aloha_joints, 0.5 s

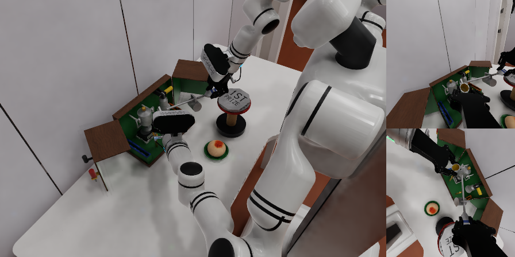R joints 150 95 -44 107 -20 2 4, 336 -67 196, 38 -2 -92, 81 -48 34, 24. L joints -4 -86 -52 -97 58 -6 92, 411 105 182, 70 -62 -35, -70 -70 -16, 32. Camera 6 583 849, 34 -56 -76, -85 -53 0
[-0.068, -1.502, -0.905, -1.685, 1.018, -0.097, 1.611, 0.51, 2.620, 1.650, -0.765, 1.872, -0.352, 0.032, 0.062, 0.38]

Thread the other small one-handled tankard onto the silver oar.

[-0.086, -1.510, -0.791, -1.747, 1.028, 0.024, 1.598, 0.34, 2.620, 1.650, -0.765, 1.872, -0.352, 0.032, 0.062, 0.25]
